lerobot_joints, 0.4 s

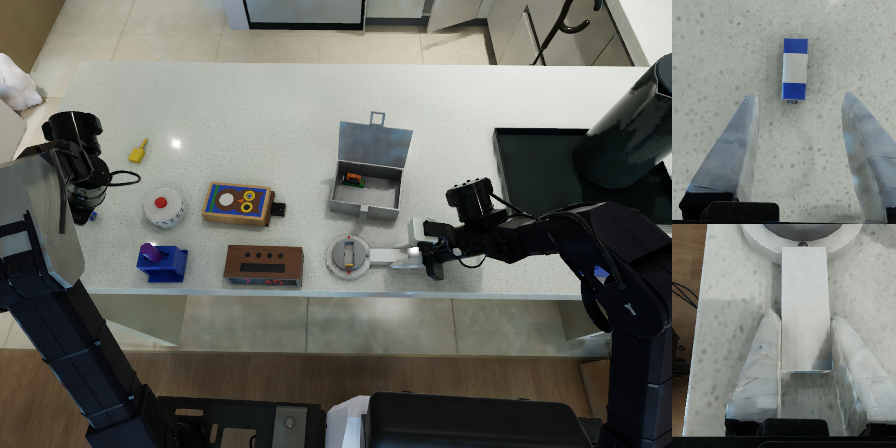R joints 25 130 -63 -9 46 -54, 331 -30 16, -3 82 -58, 100 4 1, 26. L joints 23 126 -88 27 27 -50, 392 571 67, 12 57 -81, 98 -21 1, 42. Camera 72 74 691, 43 2 -90, 4 -100 0
{"right_j1.pos": 24.9, "right_j2.pos": 130.3, "right_j3.pos": -63.0, "right_j4.pos": -8.9, "right_j5.pos": 46.5, "right_j6.pos": -54.1, "right_grip.pos": 26, "left_j1.pos": 22.9, "left_j2.pos": 125.7, "left_j3.pos": -88.0, "left_j4.pos": 26.7, "left_j5.pos": 26.9, "left_j6.pos": -50.2, "left_grip.pos": 43}

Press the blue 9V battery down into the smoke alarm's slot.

{"right_j1.pos": 25.0, "right_j2.pos": 130.3, "right_j3.pos": -63.1, "right_j4.pos": -7.9, "right_j5.pos": 45.9, "right_j6.pos": -53.8, "right_grip.pos": 0, "left_j1.pos": 23.7, "left_j2.pos": 126.7, "left_j3.pos": -88.5, "left_j4.pos": 25.9, "left_j5.pos": 26.9, "left_j6.pos": -49.5, "left_grip.pos": 43}
